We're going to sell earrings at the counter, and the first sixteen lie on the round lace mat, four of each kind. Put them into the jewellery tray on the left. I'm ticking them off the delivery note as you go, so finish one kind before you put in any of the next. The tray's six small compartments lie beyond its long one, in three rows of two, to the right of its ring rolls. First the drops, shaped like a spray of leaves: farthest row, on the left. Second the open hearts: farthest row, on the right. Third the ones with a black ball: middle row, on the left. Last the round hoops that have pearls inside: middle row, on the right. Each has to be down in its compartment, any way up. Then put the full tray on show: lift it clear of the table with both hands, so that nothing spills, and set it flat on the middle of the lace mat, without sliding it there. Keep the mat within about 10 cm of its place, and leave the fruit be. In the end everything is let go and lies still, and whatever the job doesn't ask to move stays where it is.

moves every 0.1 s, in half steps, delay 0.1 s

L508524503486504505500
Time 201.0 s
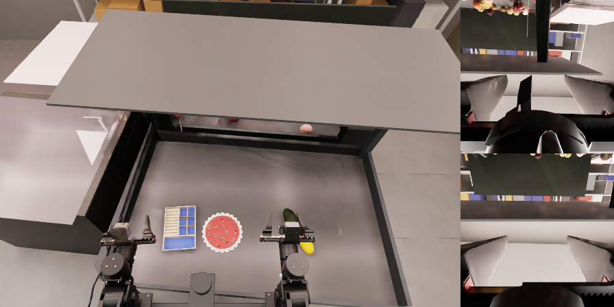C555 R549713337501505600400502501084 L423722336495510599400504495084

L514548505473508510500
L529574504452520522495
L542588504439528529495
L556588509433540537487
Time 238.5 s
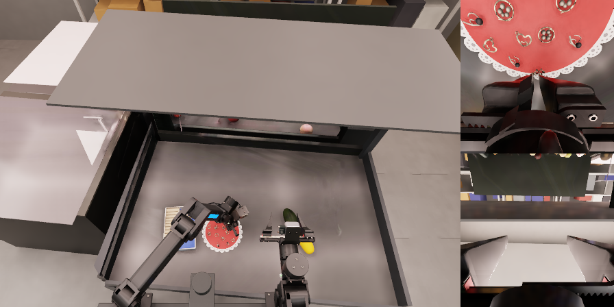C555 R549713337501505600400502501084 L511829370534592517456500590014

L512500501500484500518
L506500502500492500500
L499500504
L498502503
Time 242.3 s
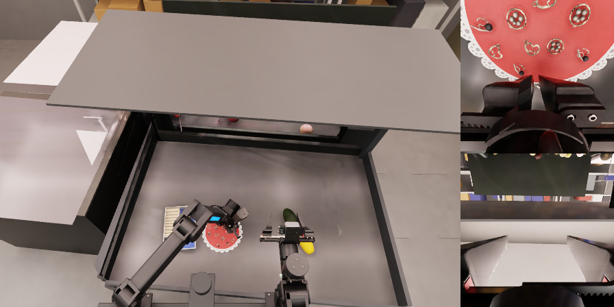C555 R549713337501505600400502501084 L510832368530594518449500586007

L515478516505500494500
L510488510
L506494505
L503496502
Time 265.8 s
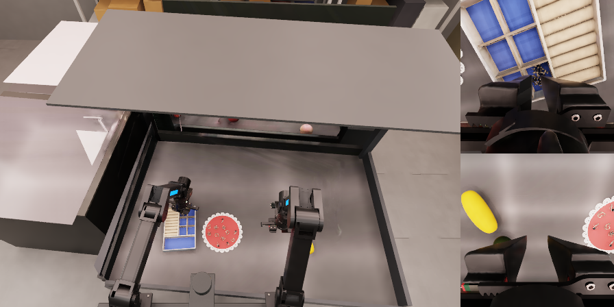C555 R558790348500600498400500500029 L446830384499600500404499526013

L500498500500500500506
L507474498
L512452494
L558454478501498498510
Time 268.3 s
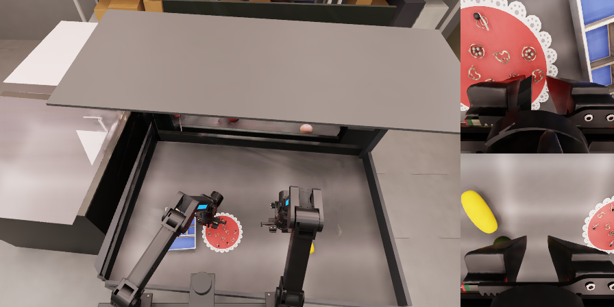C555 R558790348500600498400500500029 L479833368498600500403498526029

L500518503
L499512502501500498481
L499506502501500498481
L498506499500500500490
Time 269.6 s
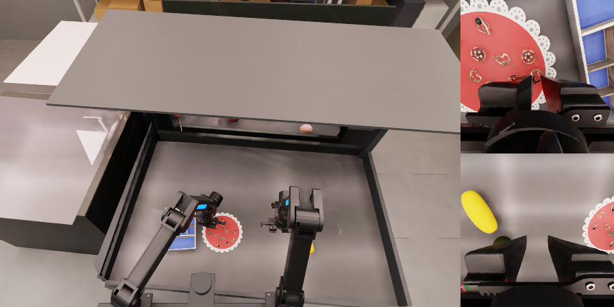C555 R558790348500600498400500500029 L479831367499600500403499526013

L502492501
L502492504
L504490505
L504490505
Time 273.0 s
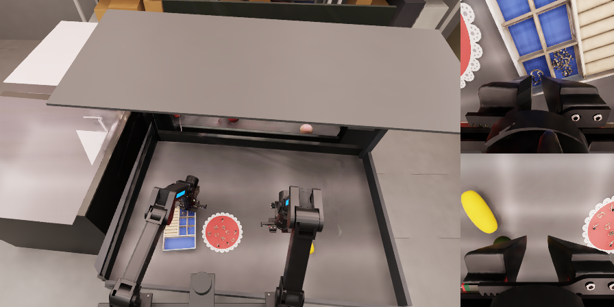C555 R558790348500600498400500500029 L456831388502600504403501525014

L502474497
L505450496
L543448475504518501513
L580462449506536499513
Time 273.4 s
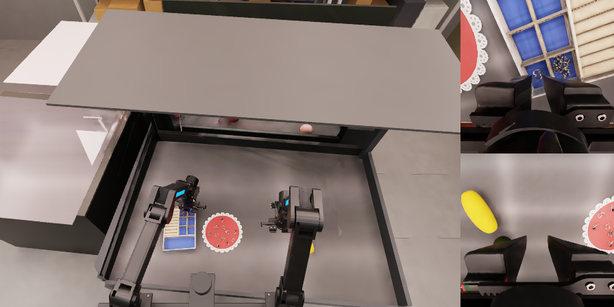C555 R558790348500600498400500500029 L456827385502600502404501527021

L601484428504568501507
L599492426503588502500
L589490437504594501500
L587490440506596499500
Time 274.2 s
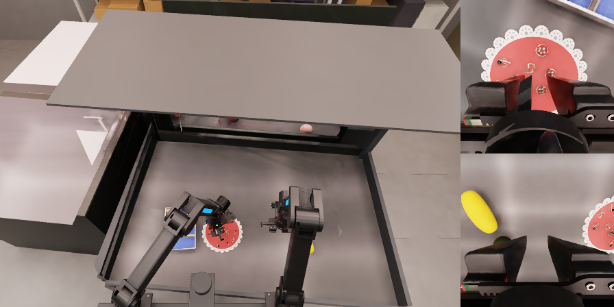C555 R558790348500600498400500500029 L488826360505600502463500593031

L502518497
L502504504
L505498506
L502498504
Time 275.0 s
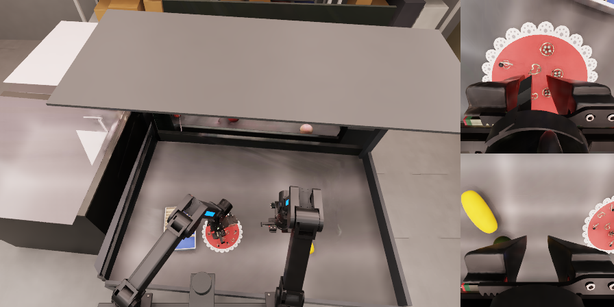C555 R558790348500600498400500500029 L489829359505600502466500594031

hold
L500514500
L500528500
L498530499
L500526500
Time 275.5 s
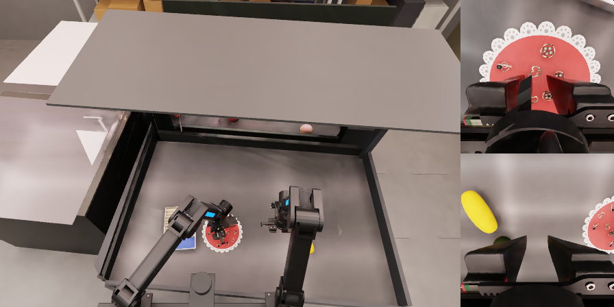C555 R558790348500600498400500500029 L489832359504600502466500594031

L502518504
L502516504
L500510503500500500479
L500504503501500498479
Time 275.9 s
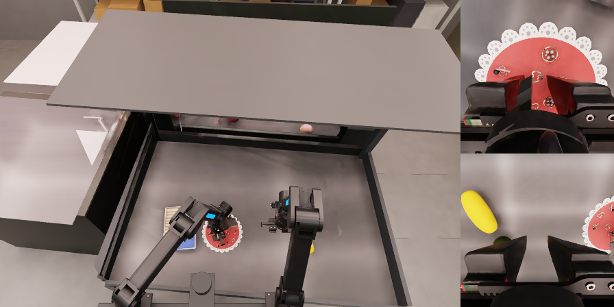C555 R558790348500600498400500500029 L489835359504600502466499594026

L500504497498500499489
L500504497498500499494
L498504496498500499494
L498504496498500499494
L500492497498500499504
L500482497
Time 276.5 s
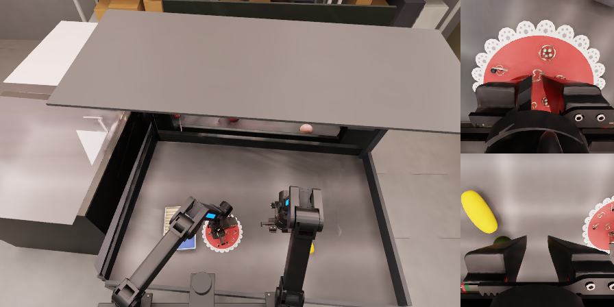C555 R558790348500600498400500500029 L489836359504600502465499594017

L500466497
L503450502
L508458509
L507476508
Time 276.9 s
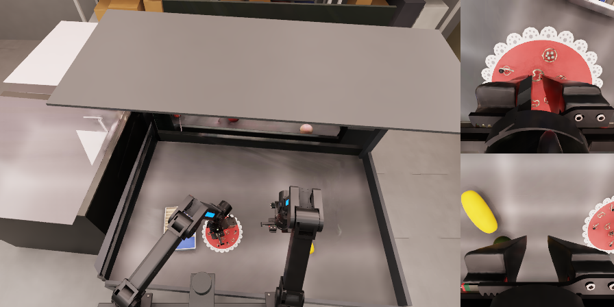C555 R558790348500600498400500500029 L488831358504600501465500594017

L502490501
L503492502
L506490505
L504490505
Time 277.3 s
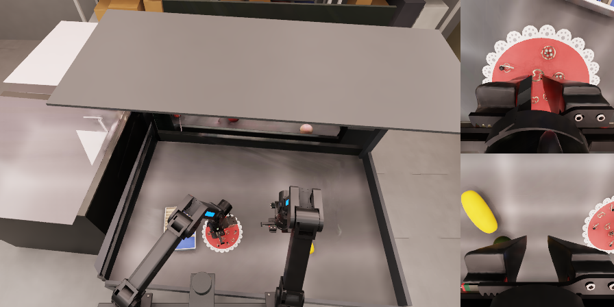C555 R558790348500600498400500500029 L488830358504600501465500594017

L504492505
L504494505
L502496501
hold
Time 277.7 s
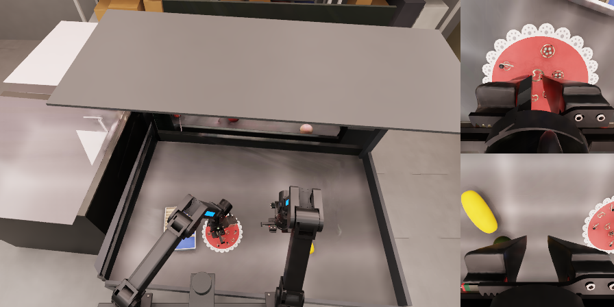C555 R558790348500600498400500500029 L489829359504600501465500594017

hold
hold
hold
L490484507
L480466517
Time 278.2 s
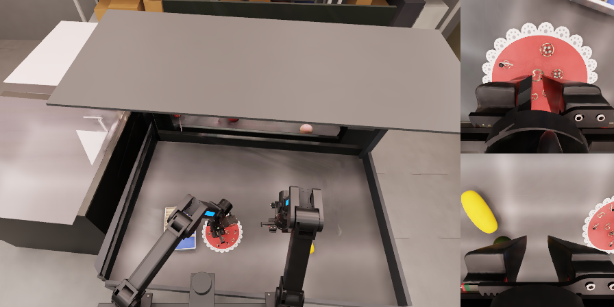C555 R558790348500600498400500500029 L489829359504600501466500594017

L450466545
L422478565
L399494577
L392498582
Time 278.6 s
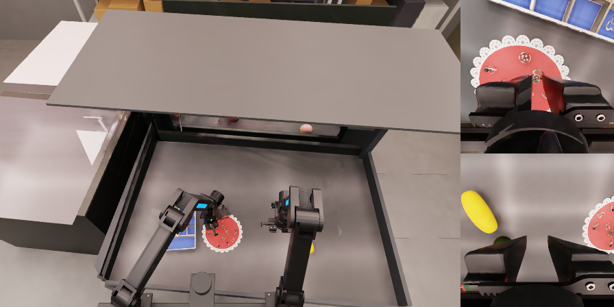C555 R558790348500600498400500500029 L479823368505600502464500593017

L400504578
L402510565497506500500
L430530541496506502500
L455548524497504500500
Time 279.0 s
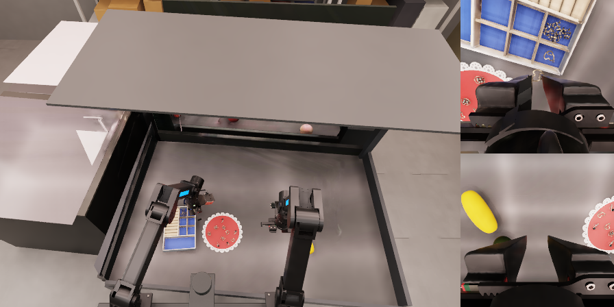C555 R558790348500600498400500500029 L460823385505600504464498593017

L482550501494504501500
L493542492494504501500
L499524494
L499514494
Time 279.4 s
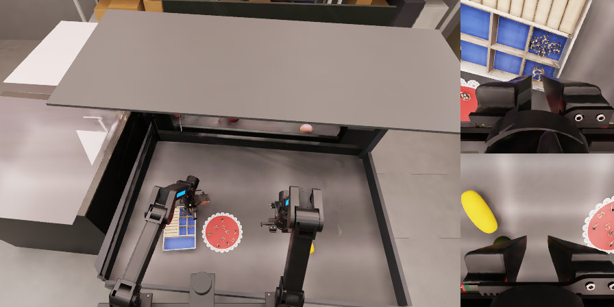C555 R558790348500600498400500500029 L456830386504600502465500594017

L500508497
L500508497
L499508494
L499508494
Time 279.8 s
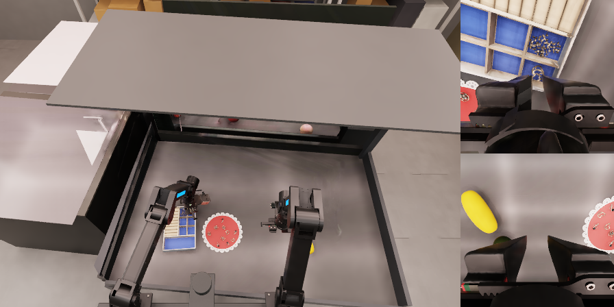C555 R558790348500600498400500500029 L456830387505600502465500594017

L499506494
L500504497
hold
hold
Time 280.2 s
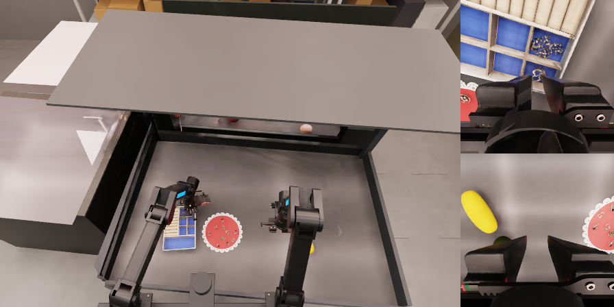C555 R558790348500600498400500500029 L456831386505600501466500594017

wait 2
L499498502501500498514
L500498500500500500506
L504472498
L507446498
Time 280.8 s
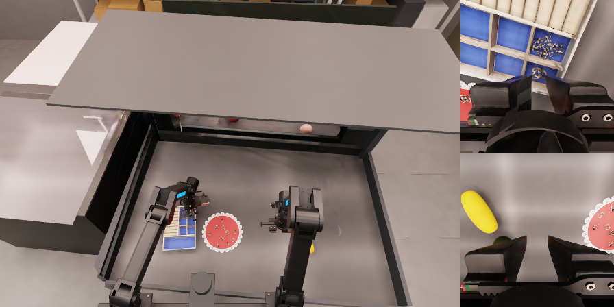C555 R558790348500600499400500500029 L456831385505600501466501594024

L553450479502506497510
L600468459504512495510
L635490435501530488506
L644494430501540481500
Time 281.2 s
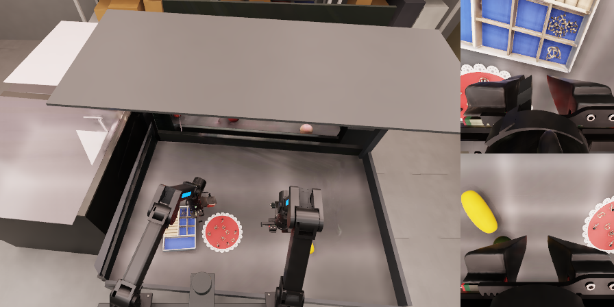C555 R558790348500600499400500500029 L467824379507600500473501596032

L634492440504544478500
L628490448505544479500
L608502455506534485500
L589512461504524488500
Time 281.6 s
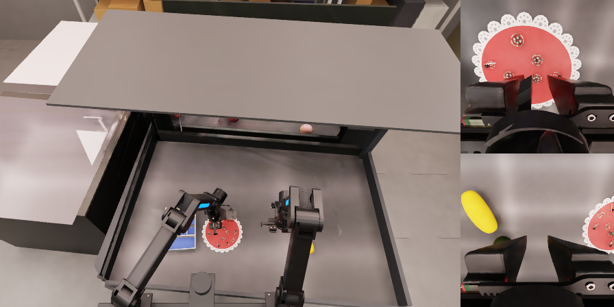C555 R558790348500600499400500500029 L493824367518598498501502600033

L554524478503510492500
L527530487
L510518497
L503506502
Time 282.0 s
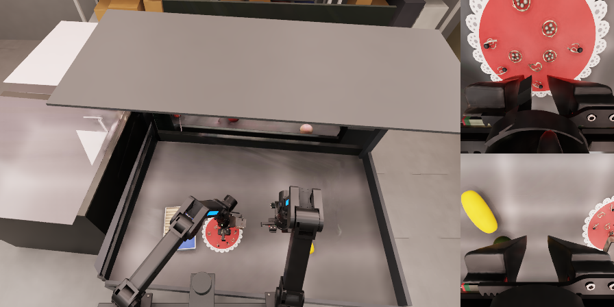C555 R558790348500600499400500500029 L502829362522598497509501600033

L502500504
hold
hold
hold
L500514500
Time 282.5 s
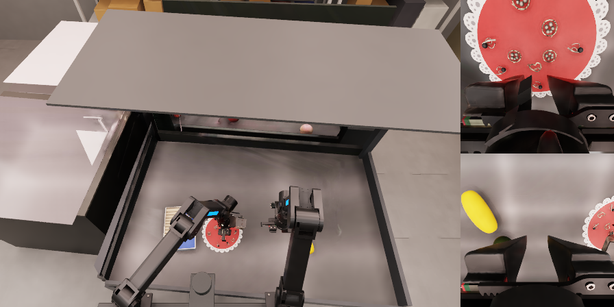C555 R558790348500600499400500500029 L503829362522597498508500600033

L500530500
L498532499
L498526499
L502518504
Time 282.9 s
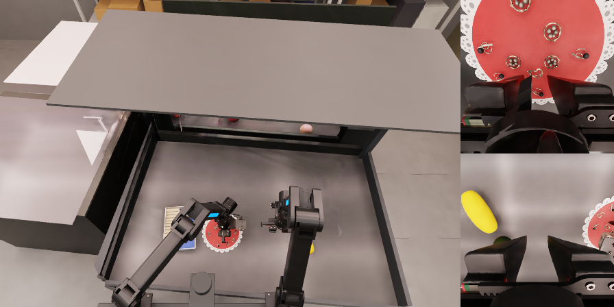C555 R558790348500600499400500500029 L503834362522597498508501600033

L502516504
L500510500500500500477
L498506499500500500477
L495506494499500502488
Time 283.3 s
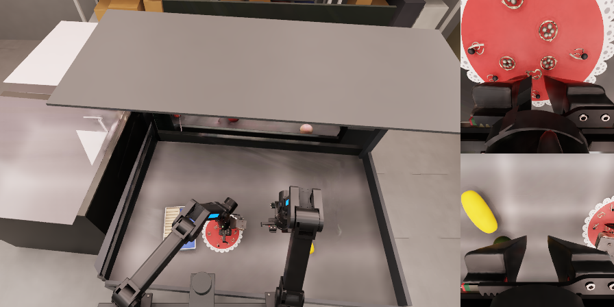C555 R558790348500600499400500500029 L504836363523597499508499600017

L495506494
L493506492
L493506492
L495506494
L495494494
L495482494
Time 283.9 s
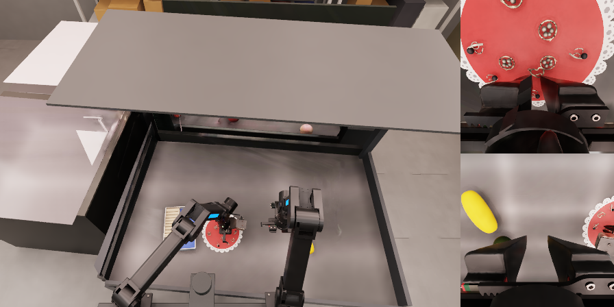C555 R558790348500600499400500500029 L504836363523597499508499600011

L495466496
L502450504
L512456514
L514472518
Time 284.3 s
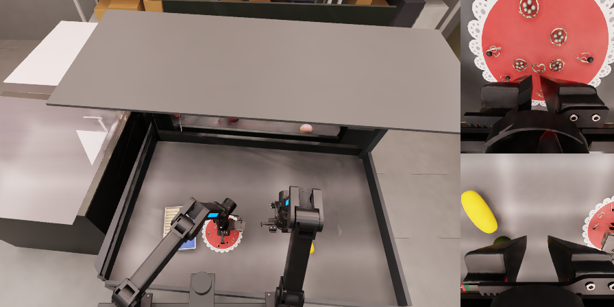C555 R558790348500600499400500500029 L501832361521598496508502600011

L507486510
L507488510
L507486510
L507486510
L507488510
L505492506
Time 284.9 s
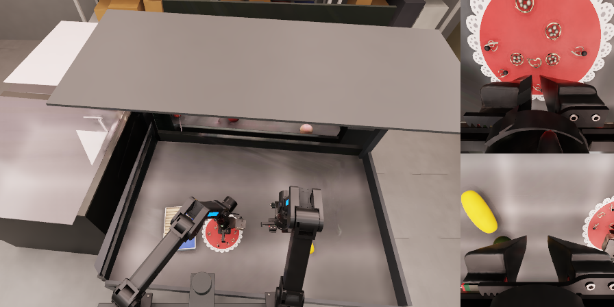C555 R558790348500600499400500500029 L502830362522598497508501600011

L504496505
L502496504
L503498502
hold
hold
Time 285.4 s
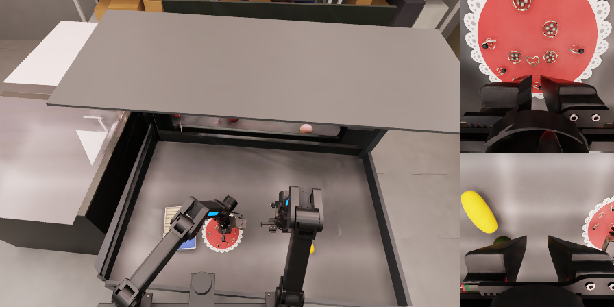C555 R558790348500600499400500500029 L503829362522598498508500600011

hold
L488502499500476500518
L476506495500450500518
L475516497500446500509
L483526503501452498500
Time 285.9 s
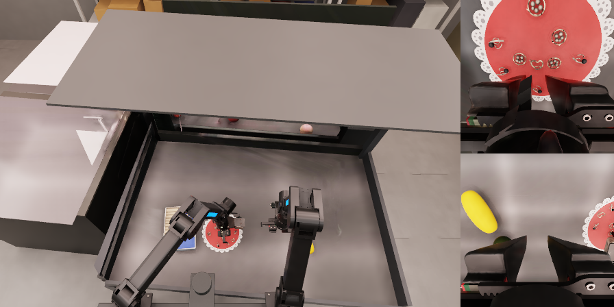C555 R558790348500600499400500500029 L500830361522598502490500600027

L490526503501472498500
L493530500500488500500
L492532494
L494528495
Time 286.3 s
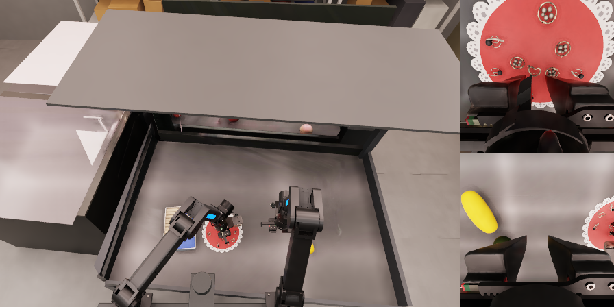C555 R558790348500600499400500500029 L499834362522597507474499597028

L495516496
L494510495
L494508495
L494508495
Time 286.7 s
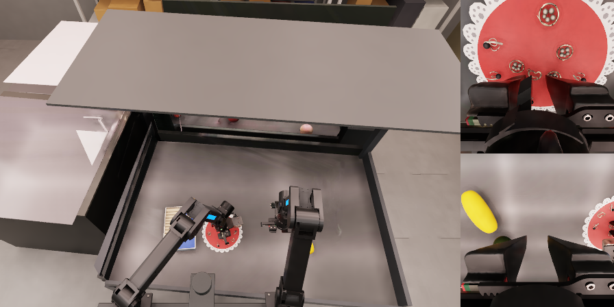C555 R558790348500600499400500500029 L499835362522597507474499597028

L494510495
L494510495
L494508495
L495506496
L495506496
L497504498
L497504498
L497504498
L497504498
L497504498
L497504498
L497504498
L497504498
L497504498
L497504498
L497504498
L497502498
L497504498499500502482
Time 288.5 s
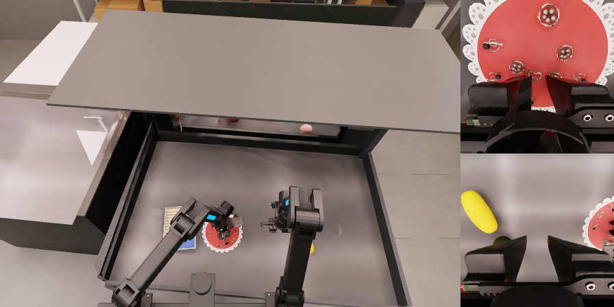C555 R558790348500600499400500500029 L499836362522597507474499597028

L497504498499500502482
L496504495499500502490
L496504495
L496504495
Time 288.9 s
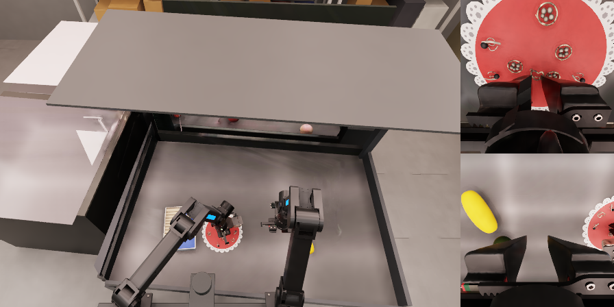C555 R558790348500600499400500500029 L499836362522597507474499597014

L496502495
L496492495499500502507
L496482495
L498464496
L502448501
L512454511
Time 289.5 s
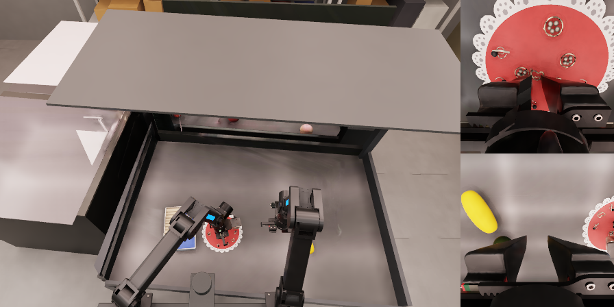C555 R558790348500600499400500500029 L497834359519598504474501597014

L519466519505500494500
L513478512
L513480512
L517478515
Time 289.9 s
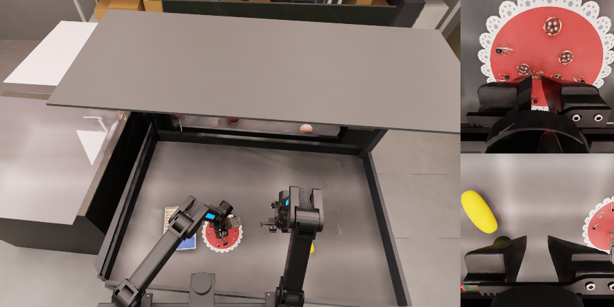C555 R558790348500600499400500500029 L497832359519598504474501596014

L517478515
L513482512
L510490507
L506496505
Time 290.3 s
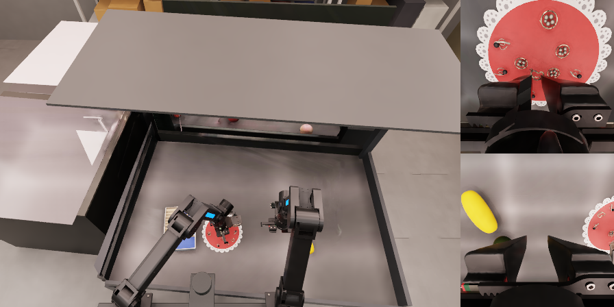C555 R558790348500600499400500500029 L498830361521598506474500596014

L503496502
hold
hold
hold
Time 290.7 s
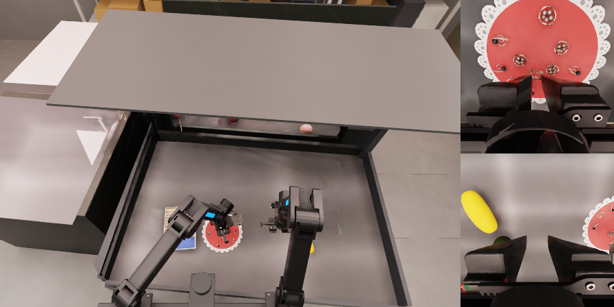C555 R558790348500600499400500500029 L499829361521597506474500596014

hold
L485484507
L473464517
L435468544500500503500
L404482563
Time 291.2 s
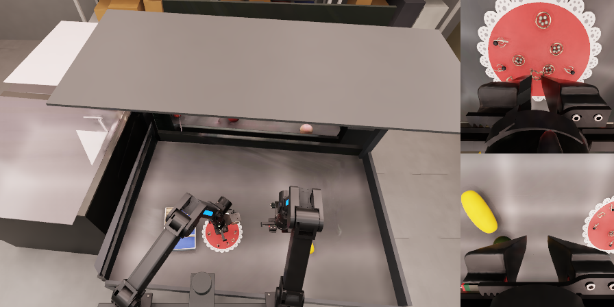C555 R558790348500600499400500500029 L495825364522597506473500596014

L374498569497502508500
L371500574497504508500
L378504571498506506500
L380512558495506506500
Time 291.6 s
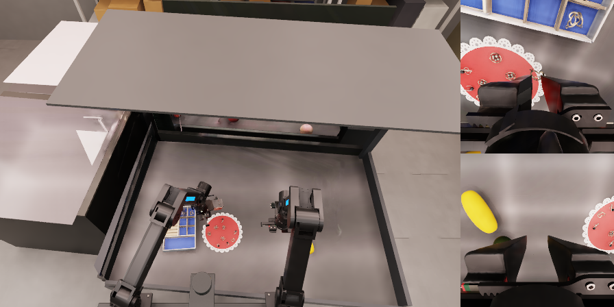C555 R558790348500600499400500500029 L473822380519598508471498596014

L407528538495506504500
L435540524494506501500
L470548503494506501500
L493544490494504501500
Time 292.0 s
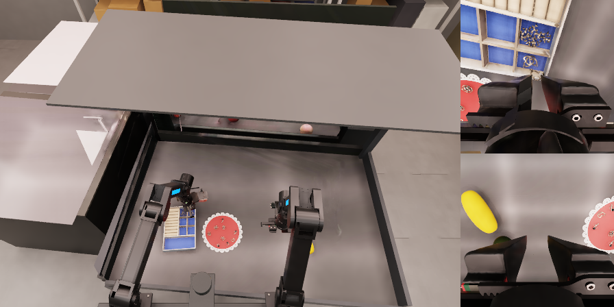C555 R558790348500600499400500500029 L456826390518598507472498596014

L501528488
L502514491
L501508496
L499508494
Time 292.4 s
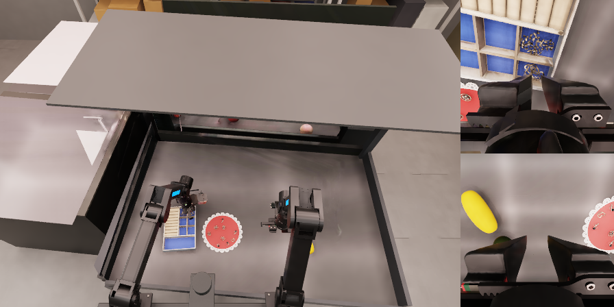C555 R558790348500600499400500500029 L455830389517598505473499596014

L500508493
L500506493
L501504496
hold
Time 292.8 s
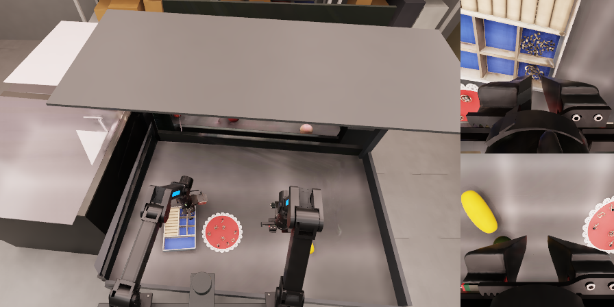C555 R558790348500600499400500500029 L455831388517598505473500596014

hold
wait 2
L500500500500500500514
L500498500500500500506
L504474498
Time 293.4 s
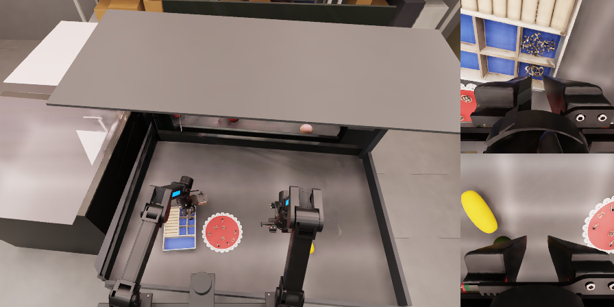C555 R558790348500600499400500500029 L456831388517598505474500596021

L508450493
L549452474501504498509
L589468457502508494509
L619488429498526489505
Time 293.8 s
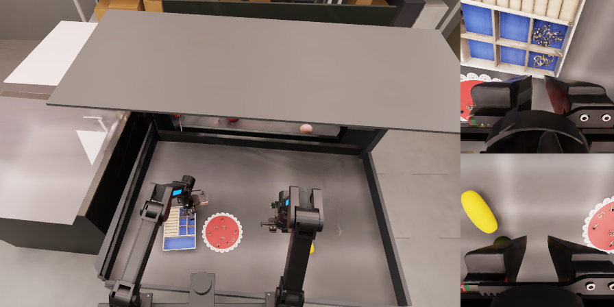C555 R558790348500600499400500500029 L461825384518598503476501597026

L627492422497538483500
L622490429499548477500
L623490432502554474500
L620490432502552474500
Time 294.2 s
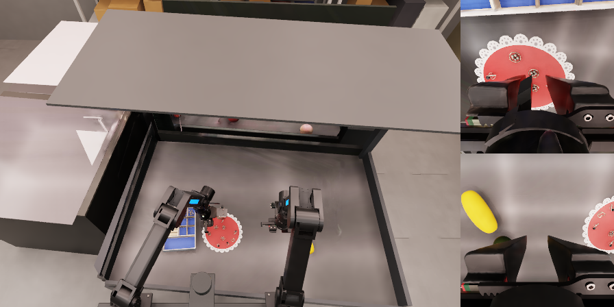C555 R558790348500600499400500500029 L485825368528596494503505600028

L619492429503548475500
L597508440503534480500
L573522452501524486500
L542526474500510493500
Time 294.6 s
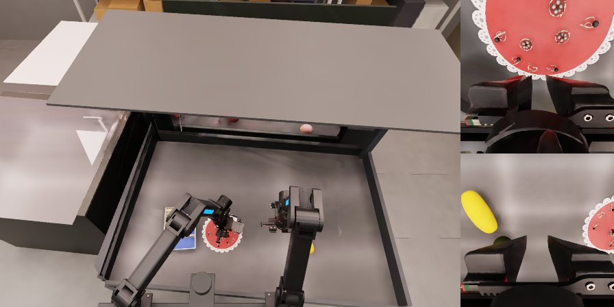C555 R558790348500600499400500500029 L506825355539591485531502595028

L524524488
L511514498
L503504502
L502498504
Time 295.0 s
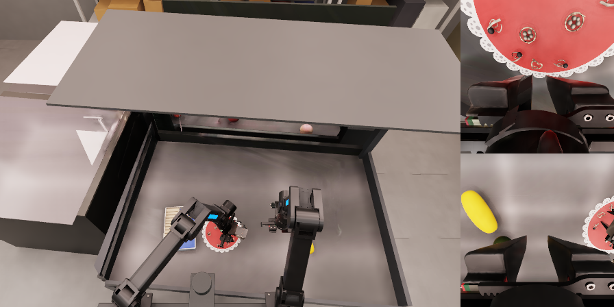C555 R558790348500600499400500500029 L510829353540590484535501594028

L500498503
hold
hold
hold
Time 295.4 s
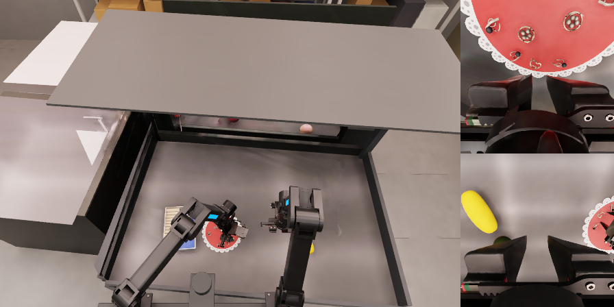C555 R558790348500600499400500500029 L510829353541590485534501594028

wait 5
L502512501
L500526503
L500532500
L498532496
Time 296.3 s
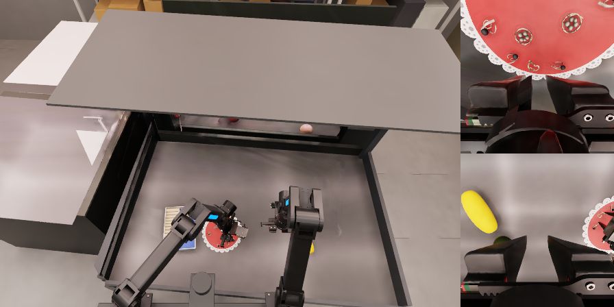C555 R558790348500600499400500500029 L511832353541590485534500594028

L498524499
L500520500
L498514499
L498508499
